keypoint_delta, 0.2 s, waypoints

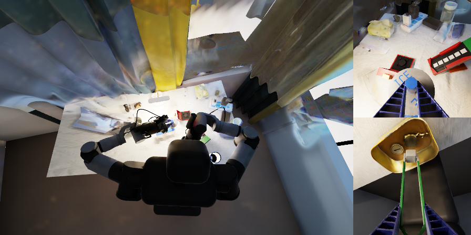R 74 1104 102, -24 85 -47, 89 0 -46, 35. L -20 1114 319, 77 50 40, 46 -1 -89, 18. Camera 1297, 1 95 30, 100 -1 0

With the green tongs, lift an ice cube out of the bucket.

R500502500531500485468499517 L500500500492500515508500484
